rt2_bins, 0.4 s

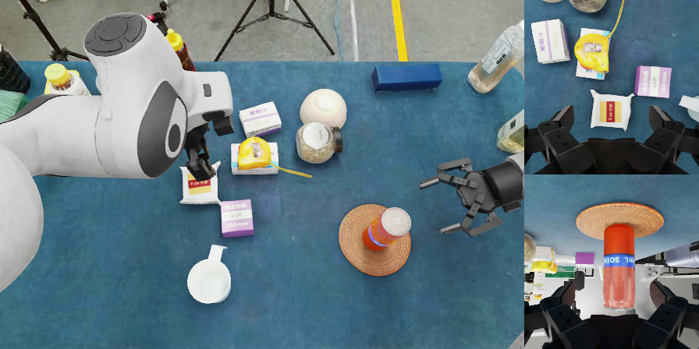R 365 -334 115, -27 89 -37, -96 -30 -2, 85. L 440 104 190, 6 -17 -98, -98 -20 -2, 85. Camera 134 -4 831, 38 1 -93, 3 -100 0

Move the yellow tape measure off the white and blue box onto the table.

0 128 128 128 129 127 127 0 148 100 107 121 126 138 0
